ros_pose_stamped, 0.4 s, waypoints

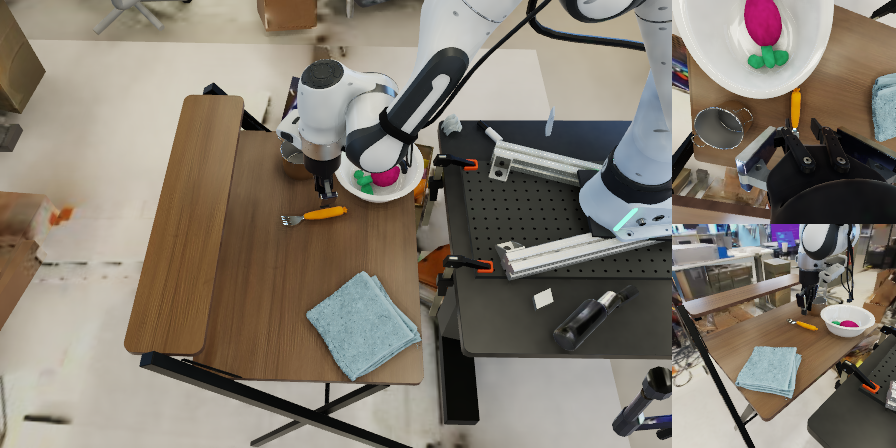R 614 10 84, 2 0 -100, -28 96 0, 42. Camera 546 689 1057, 3 -53 -85, -100 -6 0
pose: {position: {x: 0.6136, y: 0.0104, z: 0.0841}, orientation: {x: -0.142, y: 0.990, z: 0.000, w: 0.010}}
gripper: {position: 0.0424}

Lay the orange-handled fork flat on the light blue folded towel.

pose: {position: {x: 0.6153, y: 0.0118, z: 0.0161}, orientation: {x: -0.149, y: 0.989, z: 0.000, w: -0.001}}
gripper: {position: 0.0423}
